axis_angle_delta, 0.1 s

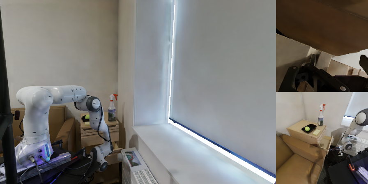R 412 156 -195, 22 97 -14, -30 20 93, 89. Camera -379 -821 531, 88 46 -12, 47 -88 2

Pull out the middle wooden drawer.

position: -2.4 -2.7 1.1; rotation: 0.78 -0.61 0.16 3.2
